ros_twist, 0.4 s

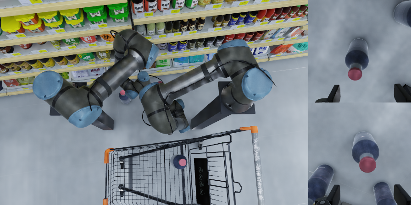R 65 -15 -1181, 18 14 -97, -57 82 1, 79. L 154 22 -1153, -22 -12 -97, 59 -81 -4, 79. Camera -261 6 474, 23 -1 -97, -1 -100 1

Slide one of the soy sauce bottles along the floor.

right_twist: {linear: {x: -0.032, y: 0.017, z: -0.057}, angular: {x: 0.01, y: -0.07, z: 0.10}}
right_gripper: {position: 0.079}
left_twist: {linear: {x: 0.024, y: 0.012, z: -0.060}, angular: {x: -0.15, y: 0.07, z: 0.06}}
left_gripper: {position: 0.078}
